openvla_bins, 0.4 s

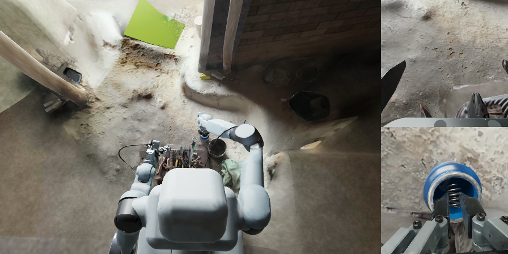R 103 52 1538, 6 28 96, 97 -23 1, 13. L -194 86 1357, 14 -53 84, 98 17 -5, 101. Camera 1533, 0 -35 -94

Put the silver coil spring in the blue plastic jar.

128 130 137 128 128 128 0 128 128 128 128 128 128 255
